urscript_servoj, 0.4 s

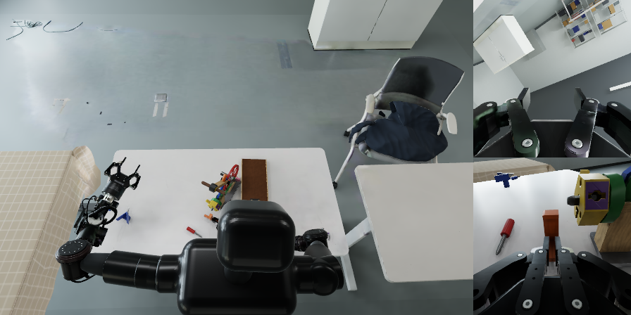R joints 33 -3 -4 64 -132 -25 -8, 301 98 37, 44 85 -28, 89 -46 -2, 10. L joints -20 67 -32 -67 -63 -48 8, 465 455 280, 95 -31 1, 26 83 50, 61. Camera -134 13 1267, 54 -1 -84, 1 -100 2
servoj([0.5813, -0.0450, -0.0666, 1.1097, -2.3090, -0.4339, -0.1465]) # right
rq_move(226) # right
servoj([-0.3531, 1.1745, -0.5662, -1.1644, -1.1007, -0.8378, 0.1481]) # left
rq_move(79) # left

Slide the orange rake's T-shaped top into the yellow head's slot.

servoj([0.6141, -0.0412, -0.0510, 1.0485, -2.2787, -0.4502, -0.0845]) # right
rq_move(255) # right
rq_move(78) # left
